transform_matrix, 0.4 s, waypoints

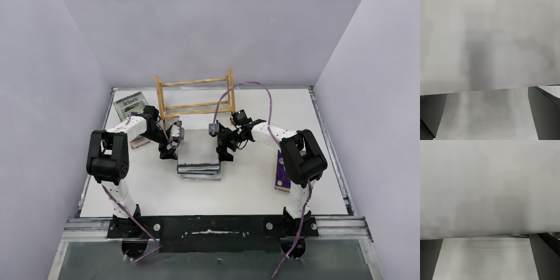R 324 -35 65, 2 74 -67, 100 -4 -2, 85. L 328 154 68, -4 -76 -65, -100 4 2, 85. Camera -171 8 956, 52 0 -85, -1 -100 0
right matrix: 0.043 0.999 0.017 0.324 0.667 -0.041 0.744 -0.035 0.743 -0.021 -0.668 0.065; gripper: 0.085
left matrix: -0.006 -0.999 -0.043 0.328 -0.653 0.036 -0.756 0.154 0.757 0.023 -0.653 0.068; gripper: 0.085

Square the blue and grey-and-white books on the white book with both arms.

right matrix: -0.015 1.000 -0.001 0.325 0.609 0.010 0.793 -0.019 0.793 0.011 -0.610 0.078; gripper: 0.086
left matrix: -0.027 -0.999 -0.036 0.327 -0.607 0.046 -0.794 0.139 0.795 0.000 -0.607 0.079; gripper: 0.086
